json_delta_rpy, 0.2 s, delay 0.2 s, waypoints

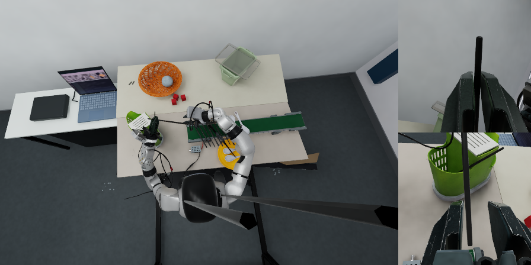R 354 38 265, 16 86 -49, 99 -12 12, 21. L 347 163 329, 72 -42 56, -68 -58 45, 6. Camera 53 -4 987, 30 -2 -95, -12 -99 -1

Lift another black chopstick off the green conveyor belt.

{"right": {"position": {"x": -3.2, "y": -7.9, "z": -26.9}, "rotation": {"roll": -0.9, "pitch": 2.9, "yaw": -10.0}, "grip": 0.27}, "left": {"position": {"x": -6.7, "y": 18.2, "z": 9.3}, "rotation": {"roll": 4.7, "pitch": 1.8, "yaw": 2.6}, "grip": 0.00}}
